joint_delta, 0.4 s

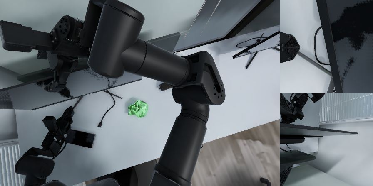R joints -81 -44 47 -115 -57 64 50, 436 21 449, 4 78 -62, 100 1 8, 100. L joints 22 22 -14 -131 17 46 9, 392 139 35, 76 -23 -61, -30 -95 0, 0. Camera 198 -231 871, 20 -7 -98, -28 -96 1

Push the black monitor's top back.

R497502507511512493509501 L513500502511501502502500
